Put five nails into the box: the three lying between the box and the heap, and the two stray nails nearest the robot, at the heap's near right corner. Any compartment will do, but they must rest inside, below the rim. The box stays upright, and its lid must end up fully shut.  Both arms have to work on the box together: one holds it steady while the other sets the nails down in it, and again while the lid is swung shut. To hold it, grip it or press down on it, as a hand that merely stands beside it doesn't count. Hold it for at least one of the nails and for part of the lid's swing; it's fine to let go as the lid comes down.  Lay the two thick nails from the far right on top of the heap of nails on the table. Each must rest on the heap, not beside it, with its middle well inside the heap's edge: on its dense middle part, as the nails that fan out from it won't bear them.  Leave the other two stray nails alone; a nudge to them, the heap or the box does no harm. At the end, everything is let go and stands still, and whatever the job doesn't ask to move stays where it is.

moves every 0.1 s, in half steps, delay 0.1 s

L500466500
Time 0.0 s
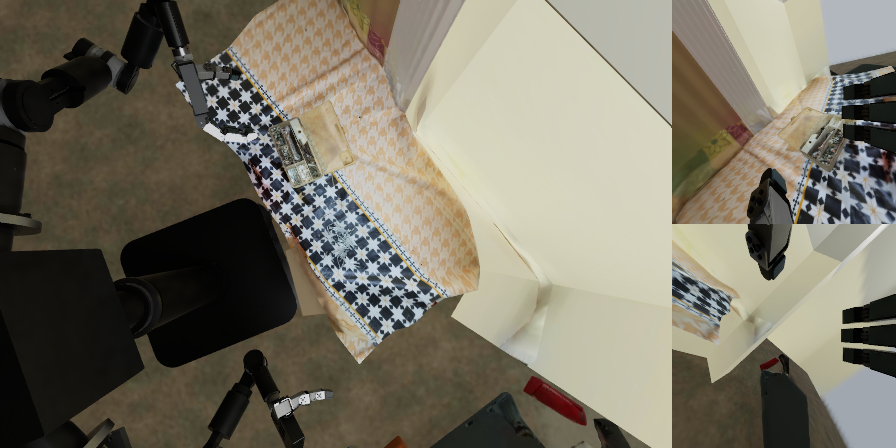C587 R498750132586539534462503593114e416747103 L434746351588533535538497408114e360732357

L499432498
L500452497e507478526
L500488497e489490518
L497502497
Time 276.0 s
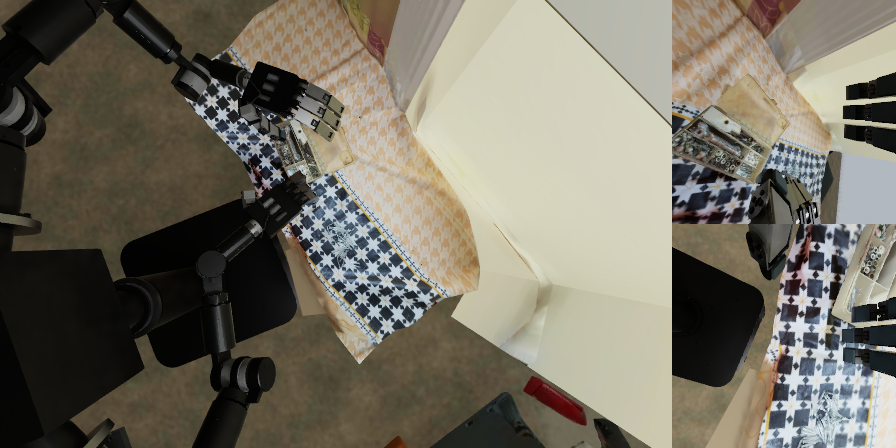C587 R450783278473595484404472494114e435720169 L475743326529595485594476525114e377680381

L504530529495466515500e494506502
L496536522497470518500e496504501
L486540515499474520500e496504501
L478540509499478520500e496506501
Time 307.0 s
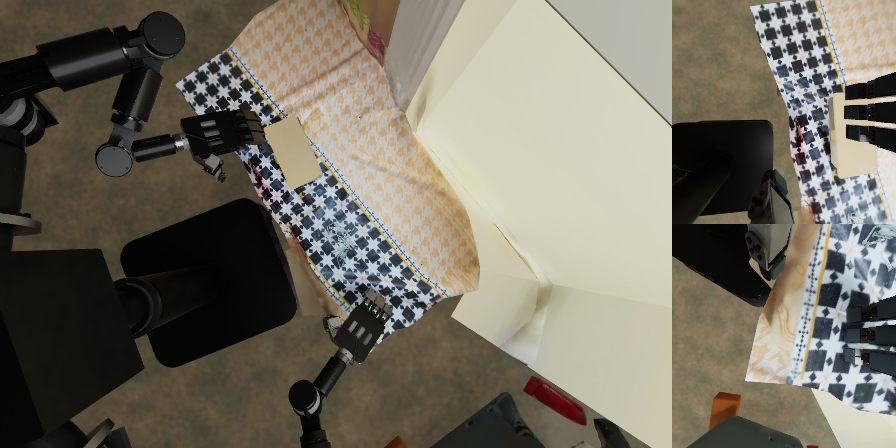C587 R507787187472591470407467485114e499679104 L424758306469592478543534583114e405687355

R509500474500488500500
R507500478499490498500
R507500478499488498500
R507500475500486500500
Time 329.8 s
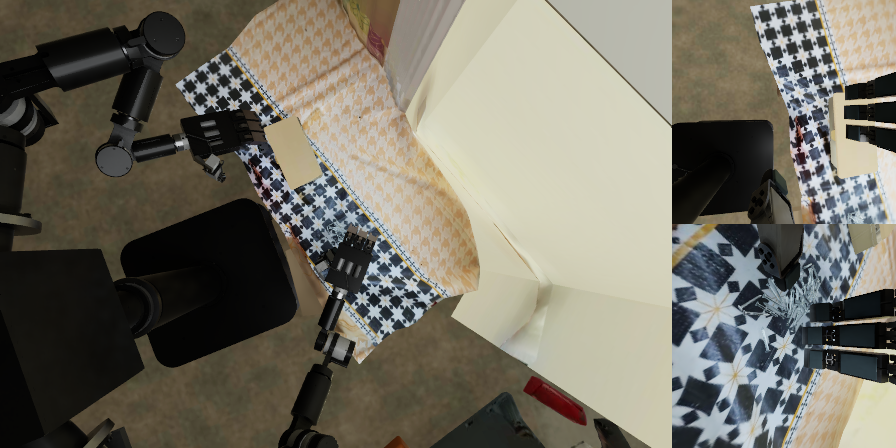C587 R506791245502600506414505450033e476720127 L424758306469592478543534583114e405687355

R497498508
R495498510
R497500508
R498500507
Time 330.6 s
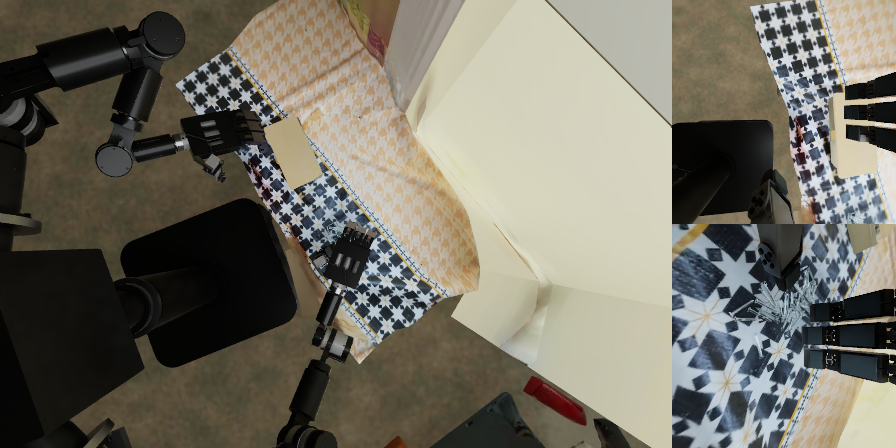C587 R504790248502600506414505450033e475721129 L424758306469592478543534583114e405687355

R498500504
R498500504
R500500506
R500500506498500501500
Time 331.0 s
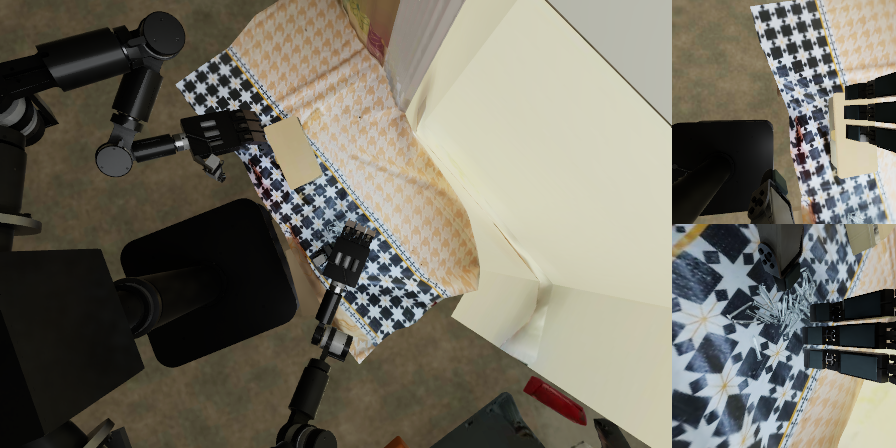C587 R504790249502600506413505450033e475721130 L424758306469592478543534583114e405687355

R498500504
R497500505
R497498505
hold
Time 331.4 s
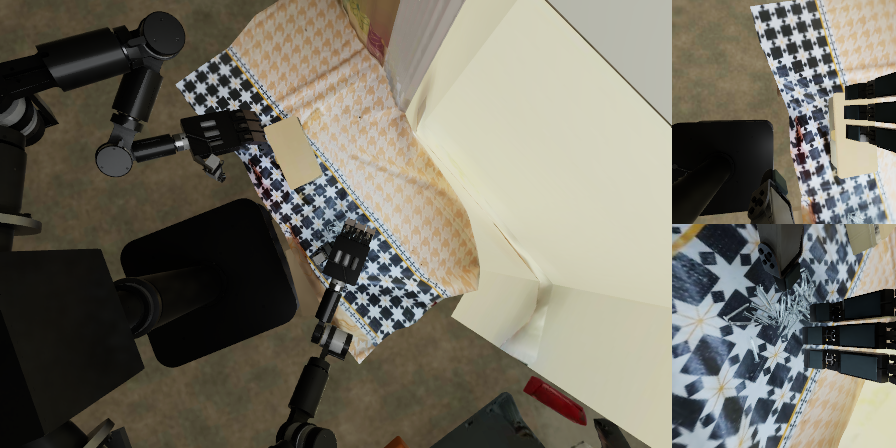C587 R504790250502600505414504450033e475720131 L424758306469592478543534583114e405687355

hold
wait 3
R505506503
R508512506
R507510505
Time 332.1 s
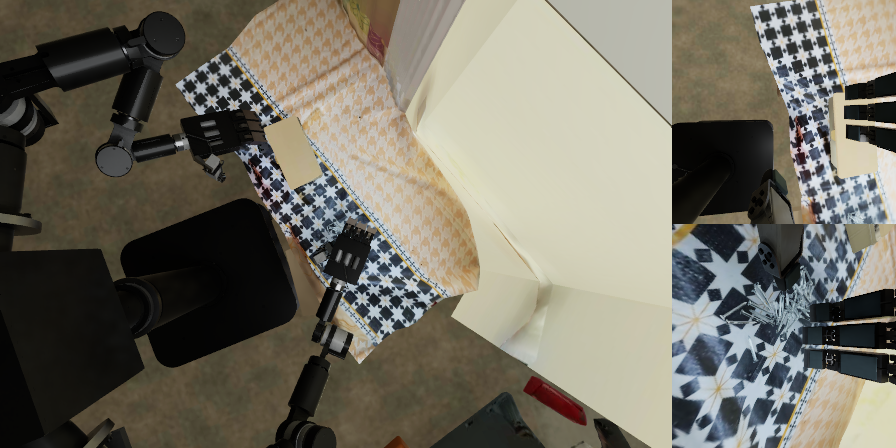C587 R505791250501600505413504450033e474720132 L424758306469592478543534583114e405687355

R503510503
R501510502
R498504501499500498527
R498500501499500498527
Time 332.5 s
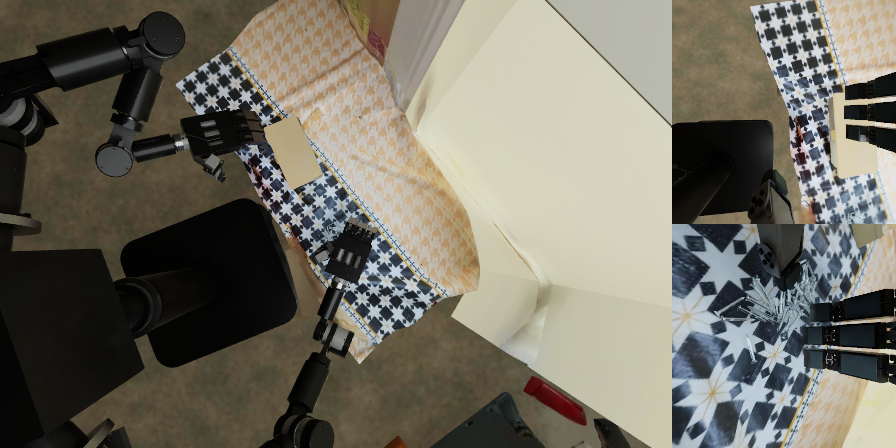C587 R505793251502600505413504450043e473720135 L424758306469592478543534583114e405687355

R500498500500500500507
hold
R500480500
R500458500
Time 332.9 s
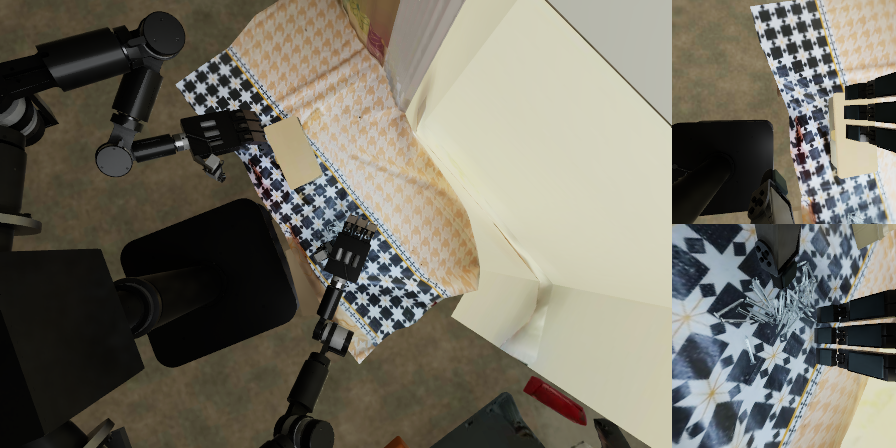C587 R504791251502600504414504450060e474720134 L424758306469592478543534583114e405687355

R502470499
R503488497
R502496499
hold
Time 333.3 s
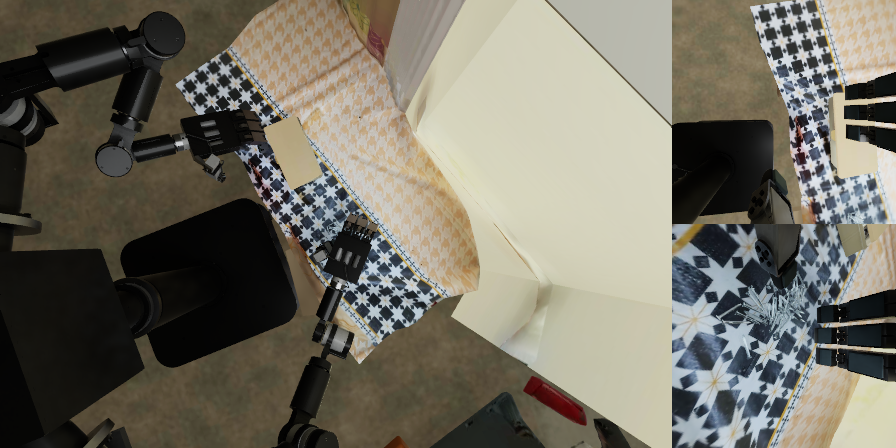C587 R505787251502600505414504450060e476719130 L424758306469592478543534583114e405687355

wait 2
R500494500500500500518
R500490500500500500518
R500490500500500500523
R499490498500500500518
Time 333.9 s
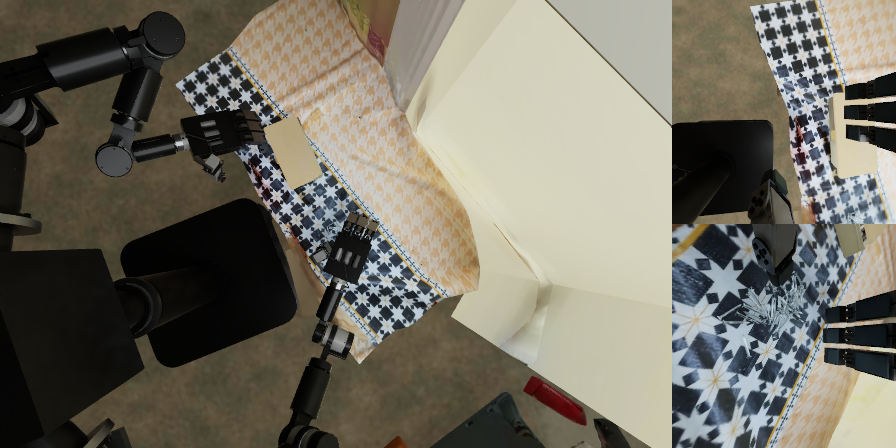C587 R504786251502600505414504450085e476719130 L424758306469592478543534583114e405687355

R500488500501500502523
R500488500500500500517
R500494500
hold
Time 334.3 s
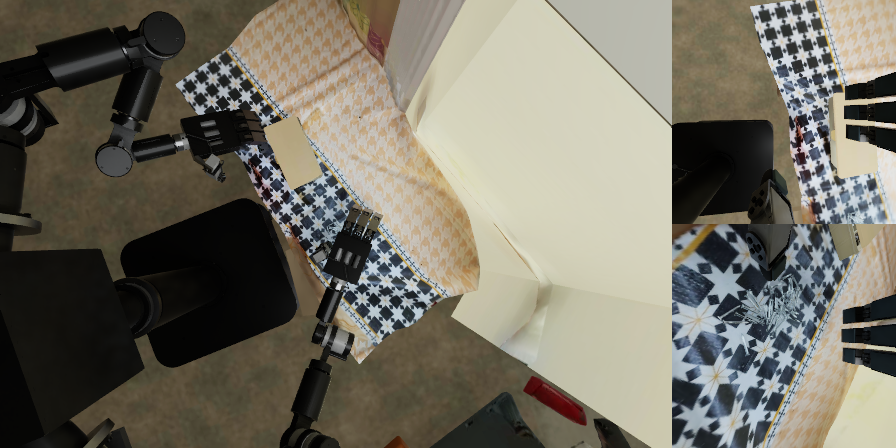C587 R504783251503600505414505450114e477719128 L424758306469592478543534583114e405687355

hold
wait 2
R498498501500500503500e502498499
R490496506497496505500e506494500
R480492510494492508500e511486504
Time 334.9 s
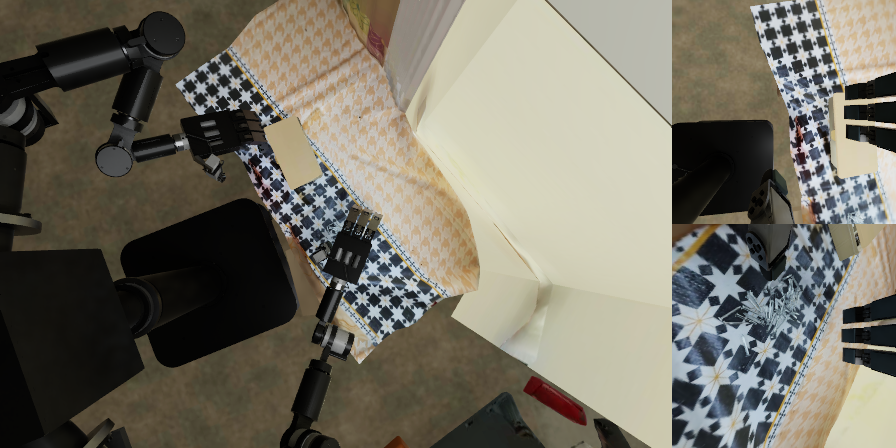C587 R504783251501600504414503449114e478718128 L424758306469592478543534583114e405687355

R474488515491490511500e517480507
R469484514486488515500e519474510
R470480511483490515500e522470510
R476478506479492513500e523466511
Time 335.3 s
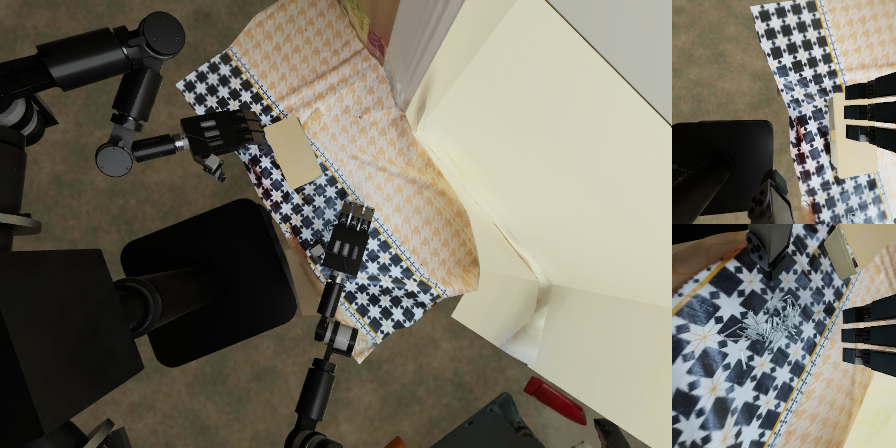C587 R497779255490599494419488443114e482713130 L424758306469592478543534583114e405687355

R480476499478494514500e525462510
R491474489477500510500e524460509
R502470485475504508500e522460507
R508468482477510510500e525452510
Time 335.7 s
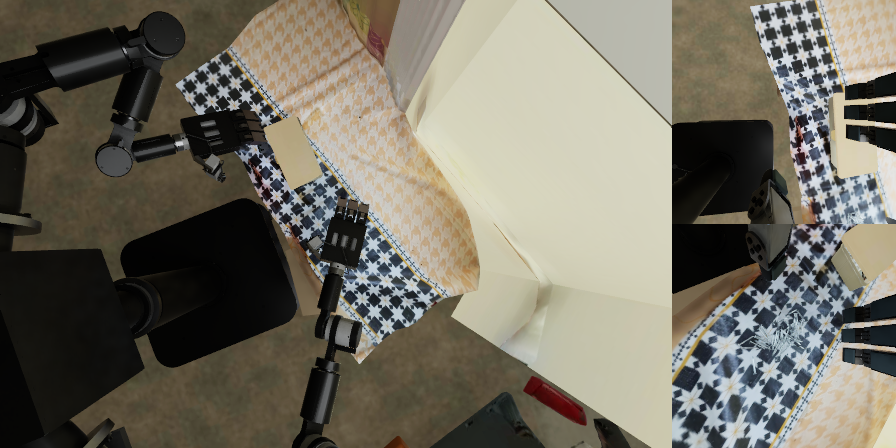C587 R494775253481596479422472445114e486706132 L424758306469592478543534583114e405687355

R518462481481514506500e522454507
R530464476483516499500e518460503
R530462479484518500500e515464502
R532464479487518498500e514466504
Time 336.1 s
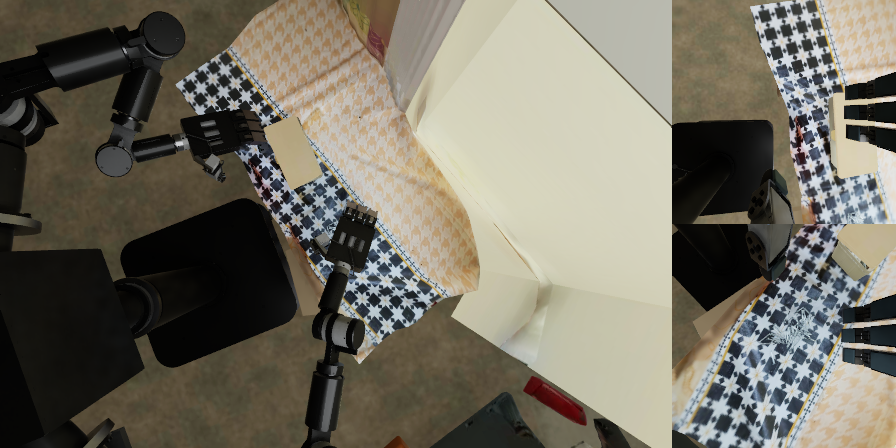C587 R497767249473591468418461459114e490697133 L424758306469592478543534583114e405687355

R526468485493516498500e511472501
R523476487495512497500e507480502
R515486492496508498500e504490502
R506494498e501496502
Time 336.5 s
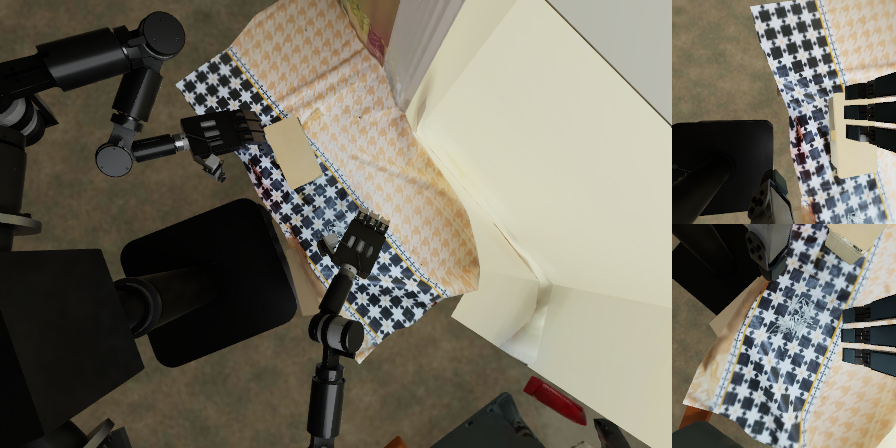C587 R502761246470589466414460470114e493691133 L424758306469592478543534583114e405687355

hold
hold
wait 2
R497502500e498500501
R493512495497504503500e498502507
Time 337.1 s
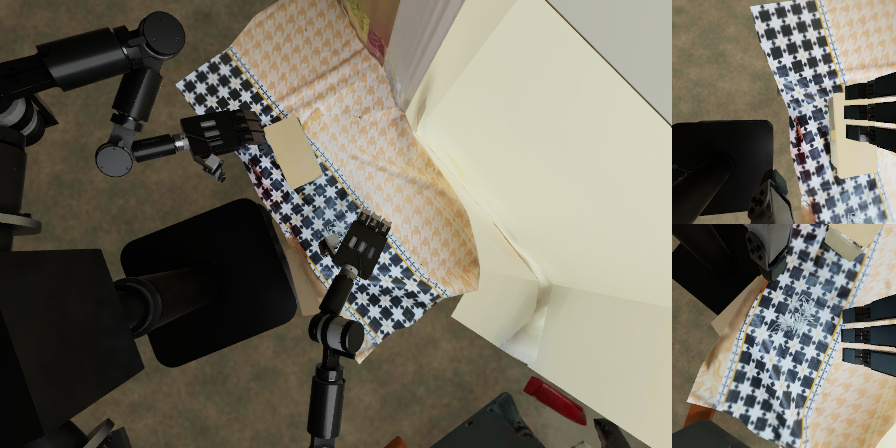C587 R503761246470589466413459471114e493691134 L424758306469592478543534583114e405687355

R489524491491512505500e493502517
R485532486487518506500e491504526
R484534485484522506500e488506532
R484536482483528505500e485506537
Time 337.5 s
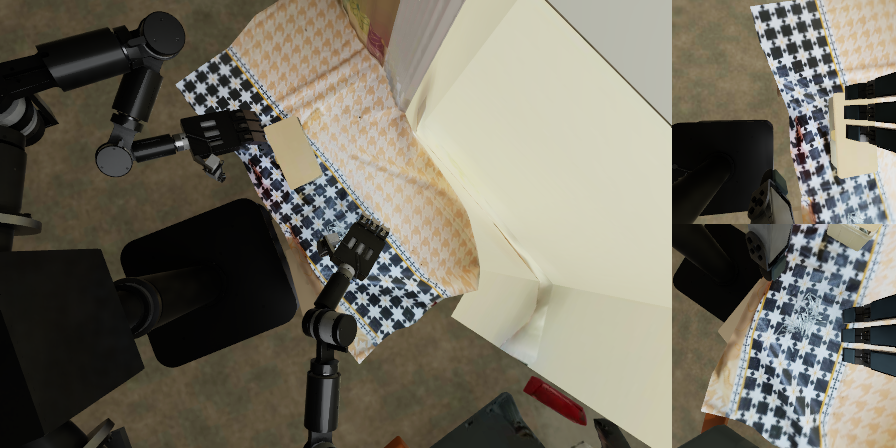C587 R501765244462585464413454484114e491691137 L424758306469592478543534583114e405687355

R484534479484532503500e482506540
R487528479486536499500e480504541
R493522480489540496500e477504544
R495512483493540492500e476506542
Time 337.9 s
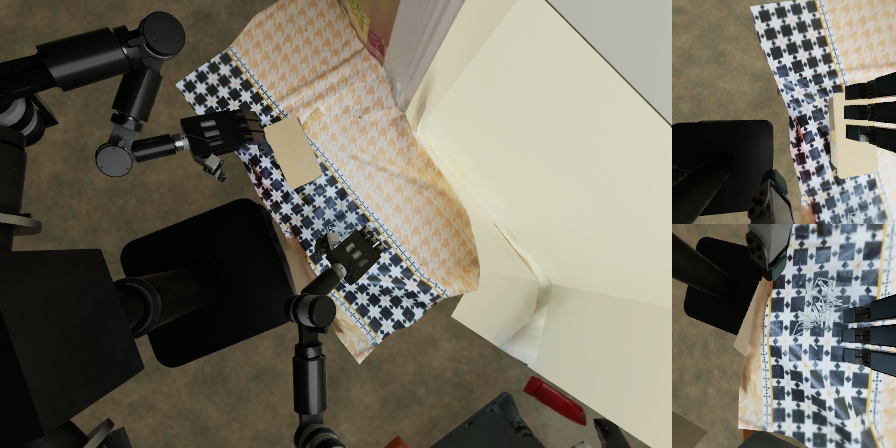C587 R498772239451581467413452512114e487692146 L424758306469592478543534583114e405687355

R498502486497542487500e475504541
R501496486499540487500e473504542
R504488489504536486500e475502535
R505482490505534485500e475502532
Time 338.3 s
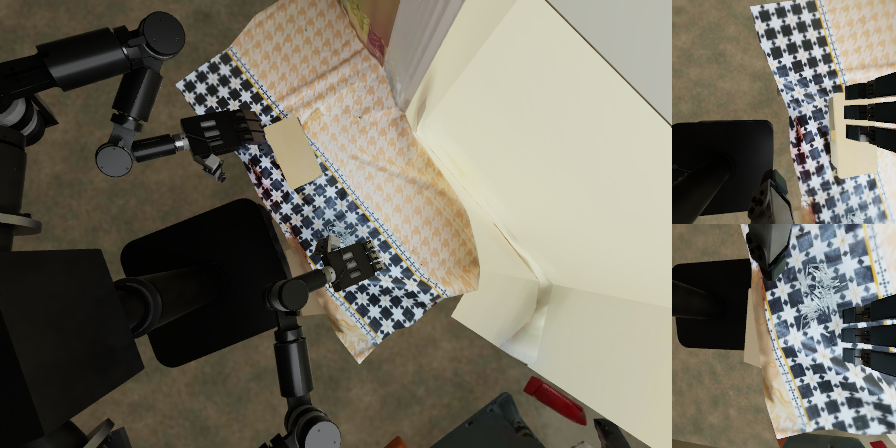C587 R498772236449584482418459540114e482693154 L424758306469592478543534583114e405687355

R502480493505530485500e477502531
R503480495507524486500e480502526
R502484496506518489500e486500518
R500490497502510493500e491500511
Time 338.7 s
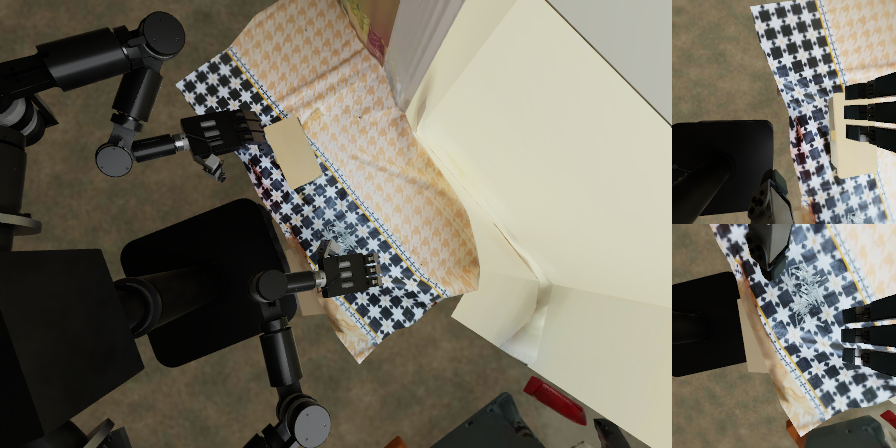C587 R499768235456590497424464555114e478694159 L424758306469592478543534583114e405687355

R500496500e497500503
hold
hold
hold
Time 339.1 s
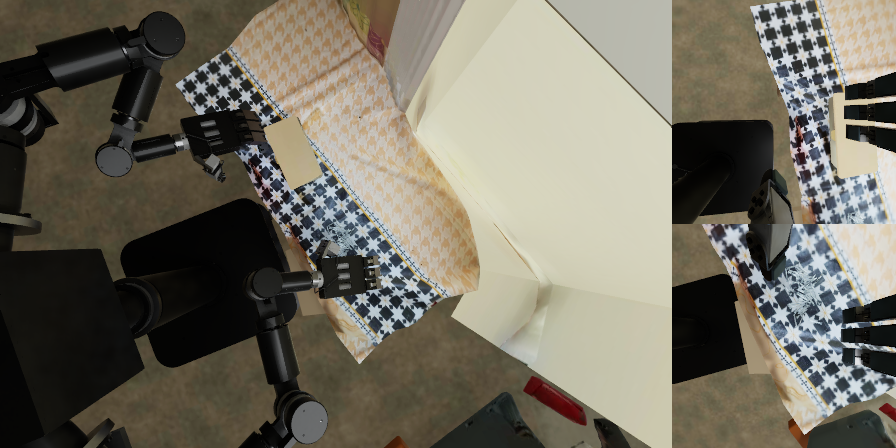C587 R499768234458591499425466557114e477694161 L424758306469592478543534583114e405687355

hold
R497512500
R494522500
R492526499
R490528501
R490528501
